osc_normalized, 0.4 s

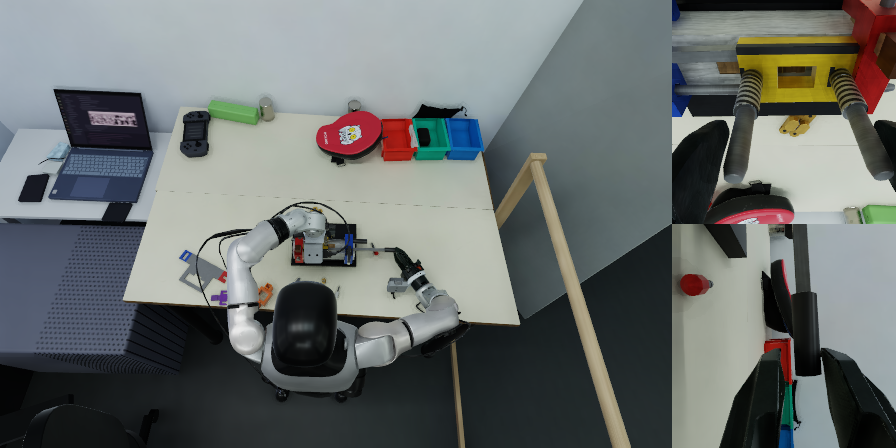R 321 -233 81, 84 54 -2, 4 -2 100, 22. L 338 13 136, 26 1 -96, -2 100 0, 79. Camera -155 -40 1126, 48 0 -88, 3 -100 2

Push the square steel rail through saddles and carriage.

[0.000, -0.073, 0.000, 0.000, 0.000, 0.000, 0.45, 0.000, 0.000, 0.000, 0.000, 0.000, 0.000, -0.96]
